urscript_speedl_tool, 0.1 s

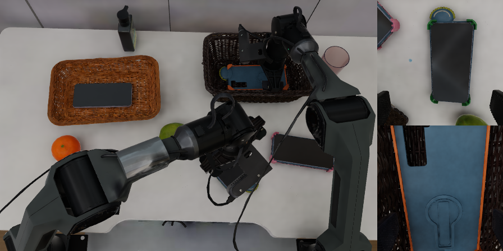R 225 852 472, 0 100 3, -2 -3 100, 92. L 110 759 219, 14 99 7, -76 15 -63, 99. Camera 907, 1 94 35, 100 -1 0

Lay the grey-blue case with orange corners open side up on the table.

speedl(in_tool([0.003, 0.009, 0.026, 0.07, 0.00, 0.01]), a=5) # right
rq_move(20) # right
speedl(in_tool([0.000, 0.000, 0.000, 0.00, 0.00, 0.00]), a=5) # left
rq_move(1) # left
